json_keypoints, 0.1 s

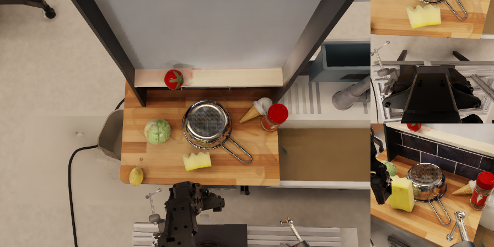R 132 14 164, 1 -14 -99, 7 -99 14, 49. Camera 149 0 785, 22 8 -97, 3 -100 -7
{"arm": {"points": [130.9, 31.3, 283.3, 129.2, 48.5, 159.6, 134.4, -19.6, 169.3]}}

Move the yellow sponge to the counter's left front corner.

{"arm": {"points": [135.7, 31.0, 284.0, 133.2, 47.9, 160.3, 142.7, -19.7, 170.1]}}
